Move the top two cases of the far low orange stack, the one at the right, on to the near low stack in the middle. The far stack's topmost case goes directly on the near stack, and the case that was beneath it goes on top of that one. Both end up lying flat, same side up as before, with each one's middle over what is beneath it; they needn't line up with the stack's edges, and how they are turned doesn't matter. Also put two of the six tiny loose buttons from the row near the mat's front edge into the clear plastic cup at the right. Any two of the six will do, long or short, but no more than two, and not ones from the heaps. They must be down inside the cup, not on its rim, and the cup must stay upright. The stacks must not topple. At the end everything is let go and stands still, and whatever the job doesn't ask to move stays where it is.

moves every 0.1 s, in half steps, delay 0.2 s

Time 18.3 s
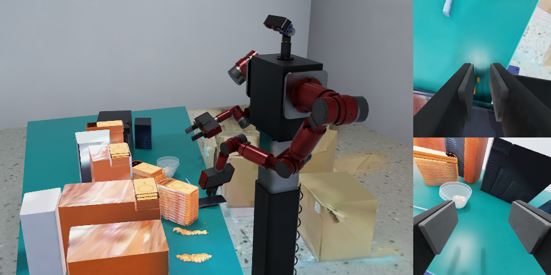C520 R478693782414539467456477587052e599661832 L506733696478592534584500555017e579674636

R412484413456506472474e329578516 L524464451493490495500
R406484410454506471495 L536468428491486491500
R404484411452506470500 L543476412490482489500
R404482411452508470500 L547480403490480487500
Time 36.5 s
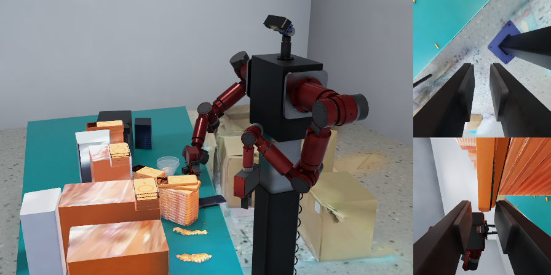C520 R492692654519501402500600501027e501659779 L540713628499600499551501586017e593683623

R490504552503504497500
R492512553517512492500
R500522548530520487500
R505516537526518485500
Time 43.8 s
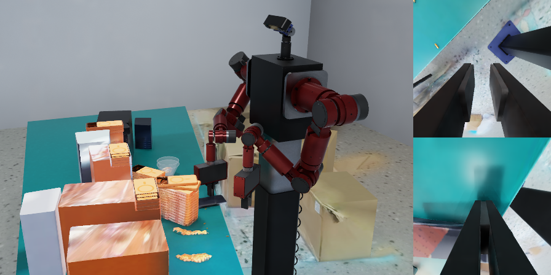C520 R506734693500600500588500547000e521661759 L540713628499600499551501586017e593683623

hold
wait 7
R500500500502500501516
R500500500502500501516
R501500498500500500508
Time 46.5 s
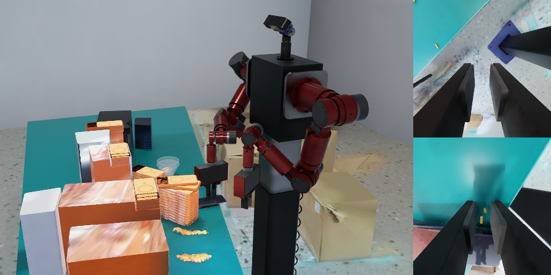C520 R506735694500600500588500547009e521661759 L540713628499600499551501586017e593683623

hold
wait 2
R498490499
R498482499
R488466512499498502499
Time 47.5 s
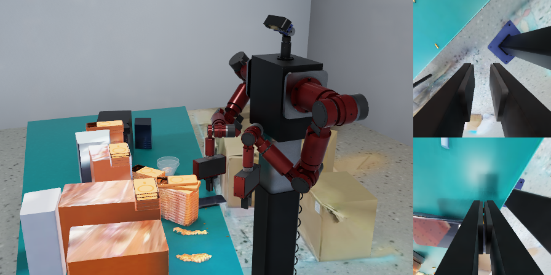C520 R503727698500600501585500552002e517662763 L540713628499600499551501586017e593683623

R420454583500480500499
R419454584500480500499
R418454582499480502499
R419460584499482502499e467494560
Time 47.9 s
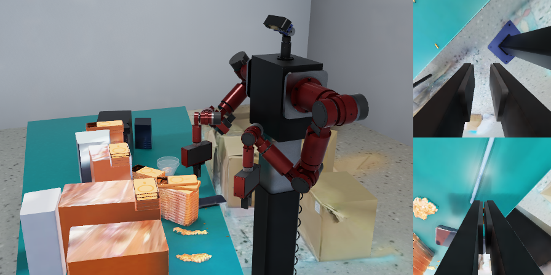C520 R488717714500600501576499566002e506662776 L540713628499600499551501586017e593683623

R418462586499484502500e472494558
R420476587500490500500
R415488589
R422500583
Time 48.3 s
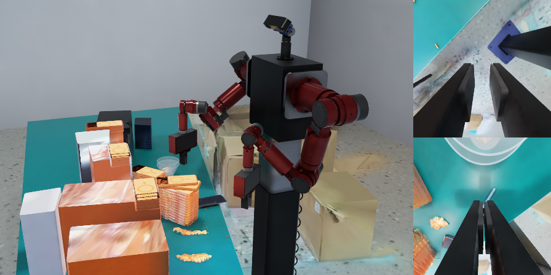C520 R471709731500600500565500576002e498660789 L540713628499600499551501586017e593683623

R429508576
R452512553e500504524
R472510534e505508509
R493508510
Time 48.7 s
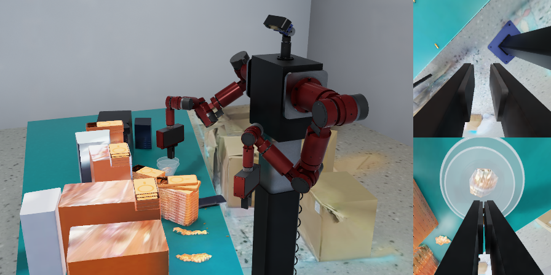C520 R456710747499600500565500576002e494658799 L540713628499600499551501586017e593683623

R497502503
hold
hold
hold
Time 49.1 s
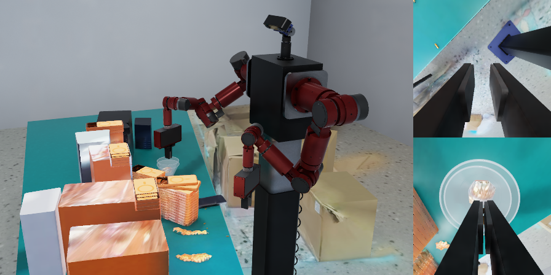C520 R454711750499600501565500576002e494659800 L540713628499600499551501586017e593683623

R500518500
R500536500
R504552502
R504558502
R504544502
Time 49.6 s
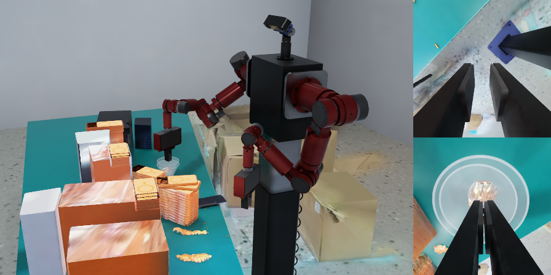C520 R453716750499600500565501576002e495660800 L540713628499600499551501586017e593683623

R502528501
R500512500500500500517
R502504501500500500517
R502500501500500500510
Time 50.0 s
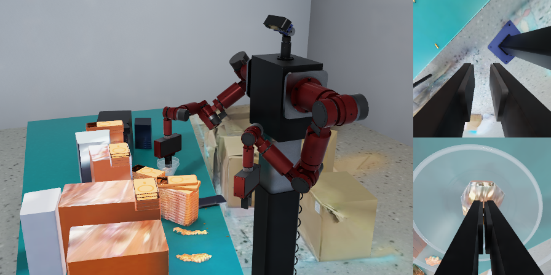C520 R454724750499600500566500576005e497662800 L540713628499600499551501586017e593683623

hold
hold
hold
R500490500
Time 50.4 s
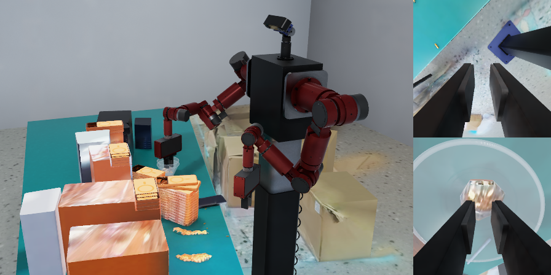C520 R454724750499600500565500576019e498662800 L540713628499600499551501586017e593683623

R500478500
R497456501
R499438502
R503434512
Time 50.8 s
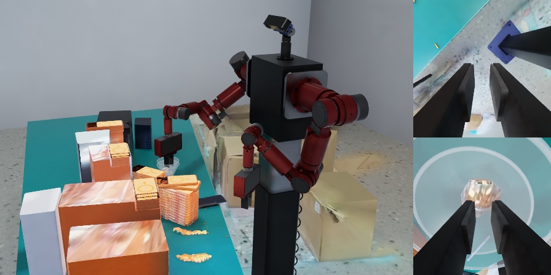C520 R454720750500600501565500576019e497661801 L540713628499600499551501586017e593683623

R509434524e500500511
R515442540e504508519
R524452545
R516466538
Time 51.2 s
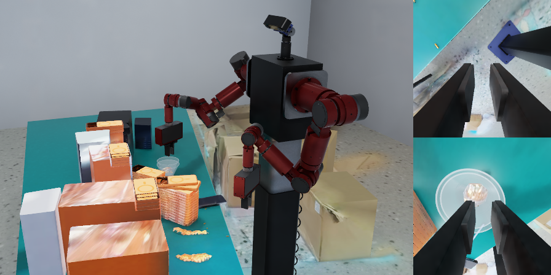C520 R456707755499600501565500576019e495660803 L540713628499600499551501586017e593683623

R509478524
R506490511
R501498503
hold
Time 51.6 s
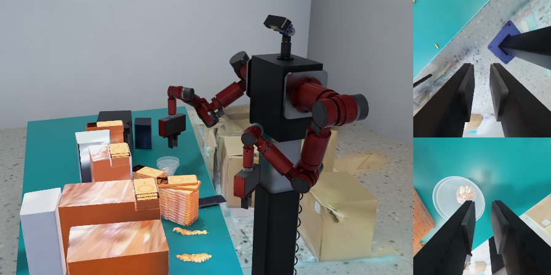C520 R459700761499600500565500576019e496661807 L540713628499600499551501586017e593683623

hold
hold
hold
hold
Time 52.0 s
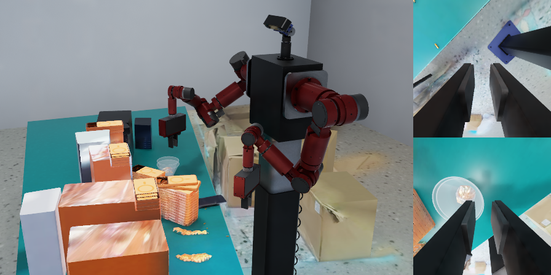C520 R459700761499600500565500576019e496661807 L540713628499600499551501586017e593683623

hold
hold
hold
hold
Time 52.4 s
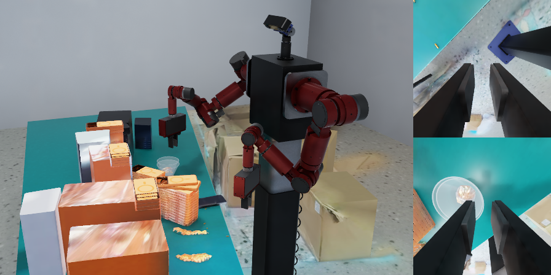C520 R459700761499600500565500576019e496661807 L540713628499600499551501586017e593683623

hold
hold
hold
hold
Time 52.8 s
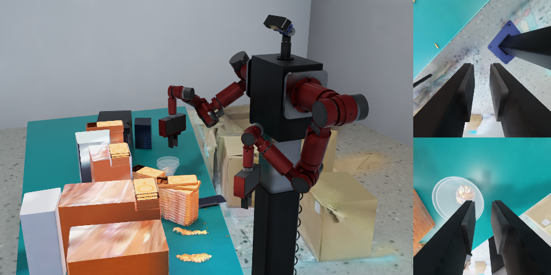C520 R459700761499600500565500576019e496661807 L540713628499600499551501586017e593683623

done
